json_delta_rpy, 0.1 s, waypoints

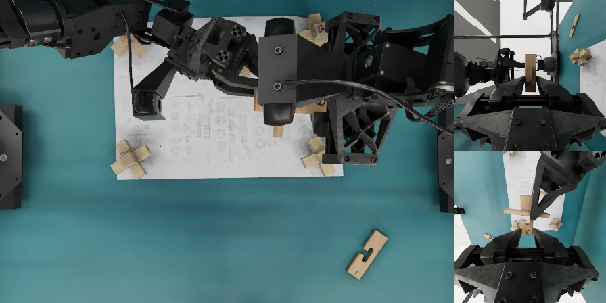R 70 -105 235, 1 23 -97, 100 -2 0, 27. L 86 -57 233, -49 -87 0, 0 0 -100, 27. Camera -4 6 698, 2 0 -100, 1 -100 0

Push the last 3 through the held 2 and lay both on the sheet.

{"right": {"position": {"x": -4.1, "y": 8.0, "z": 10.0}, "rotation": {"roll": -1.8, "pitch": 0.1, "yaw": -2.7}, "grip": 0.00}, "left": {"position": {"x": -2.0, "y": 0.0, "z": 0.0}, "rotation": {"roll": 0.2, "pitch": 0.1, "yaw": -0.3}, "grip": 0.00}}
